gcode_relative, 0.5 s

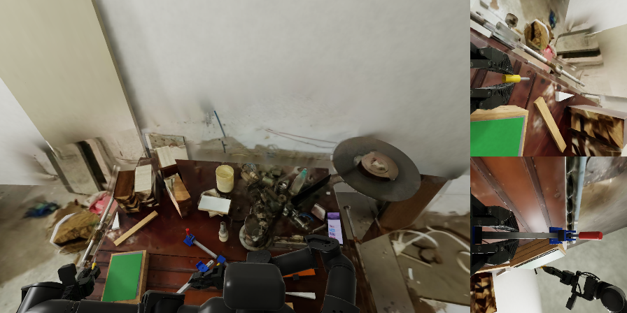R 201 237 85, -10 91 -39, 35 40 85, 12. L 228 688 76, 72 26 -64, 34 -94 0, 14. Camera -92 34 1226, 68 4 -74, 7 -100 1

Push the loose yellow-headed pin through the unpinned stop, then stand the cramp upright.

T1 G91 G1 X0.0 Y0.0 Z0.0 A0.0 B0.0 C0.0 S0.0
T2 G91 G1 X42.7 Y-83.1 Z87.8 A-8.7 B18.2 C-31.8 S0.0
